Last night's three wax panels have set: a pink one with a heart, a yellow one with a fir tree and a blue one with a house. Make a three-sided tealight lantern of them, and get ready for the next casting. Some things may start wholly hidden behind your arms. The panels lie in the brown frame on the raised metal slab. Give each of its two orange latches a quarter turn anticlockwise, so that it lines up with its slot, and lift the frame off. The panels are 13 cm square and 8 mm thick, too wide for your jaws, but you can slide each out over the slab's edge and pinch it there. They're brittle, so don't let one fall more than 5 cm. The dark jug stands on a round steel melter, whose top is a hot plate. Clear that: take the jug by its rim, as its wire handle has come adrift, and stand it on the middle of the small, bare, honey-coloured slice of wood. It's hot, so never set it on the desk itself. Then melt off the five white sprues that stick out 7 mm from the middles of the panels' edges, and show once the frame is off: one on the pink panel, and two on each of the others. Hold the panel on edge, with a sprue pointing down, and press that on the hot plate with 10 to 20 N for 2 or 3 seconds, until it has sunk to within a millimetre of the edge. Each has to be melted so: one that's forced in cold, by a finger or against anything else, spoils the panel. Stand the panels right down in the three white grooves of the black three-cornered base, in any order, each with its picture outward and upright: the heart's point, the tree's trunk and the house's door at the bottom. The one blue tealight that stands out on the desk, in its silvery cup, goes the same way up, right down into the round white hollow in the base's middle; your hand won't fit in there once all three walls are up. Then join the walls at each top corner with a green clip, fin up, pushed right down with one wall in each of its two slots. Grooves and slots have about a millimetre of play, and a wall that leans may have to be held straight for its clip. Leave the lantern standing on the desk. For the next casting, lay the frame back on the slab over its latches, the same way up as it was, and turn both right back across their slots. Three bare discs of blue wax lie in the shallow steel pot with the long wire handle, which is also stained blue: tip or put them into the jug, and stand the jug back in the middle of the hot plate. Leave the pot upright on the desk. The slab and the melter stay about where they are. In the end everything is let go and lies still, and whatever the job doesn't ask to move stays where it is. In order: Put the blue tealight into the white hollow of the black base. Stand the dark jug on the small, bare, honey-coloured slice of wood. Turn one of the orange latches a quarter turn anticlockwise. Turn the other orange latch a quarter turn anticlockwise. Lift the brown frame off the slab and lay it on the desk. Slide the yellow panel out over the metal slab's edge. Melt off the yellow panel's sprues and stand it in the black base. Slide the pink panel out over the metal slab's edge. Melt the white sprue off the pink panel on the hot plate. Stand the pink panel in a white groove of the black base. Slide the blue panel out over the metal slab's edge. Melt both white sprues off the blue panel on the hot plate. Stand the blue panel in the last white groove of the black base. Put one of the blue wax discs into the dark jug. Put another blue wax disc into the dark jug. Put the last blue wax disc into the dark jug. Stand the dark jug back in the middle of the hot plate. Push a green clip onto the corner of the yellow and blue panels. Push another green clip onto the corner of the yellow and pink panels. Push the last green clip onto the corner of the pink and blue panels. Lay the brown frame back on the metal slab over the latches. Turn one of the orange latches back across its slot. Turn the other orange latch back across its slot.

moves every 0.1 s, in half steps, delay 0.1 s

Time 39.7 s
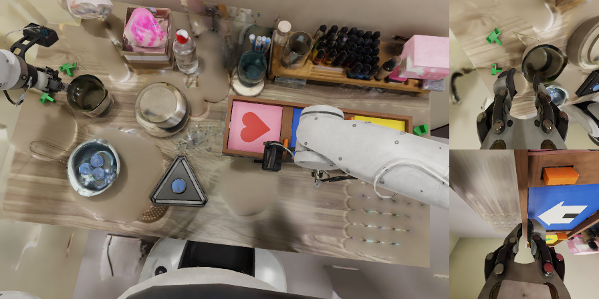C580 R558695275526596496514500599010e591585241 L394697327516597521594492465033e375620237

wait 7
R500484500
R500470500
R498464500
R500464500
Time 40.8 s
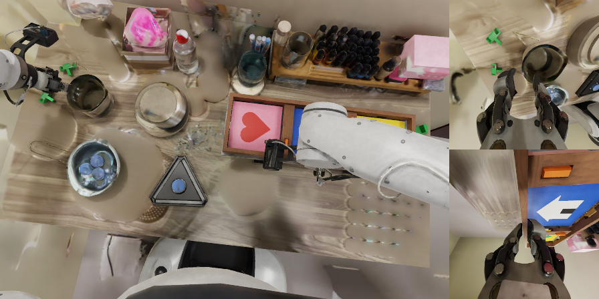C580 R559691276526596496514500599010e592582240 L394697327516597521594492465033e375620237

R501450494
R500438488
R501444451
R501454418
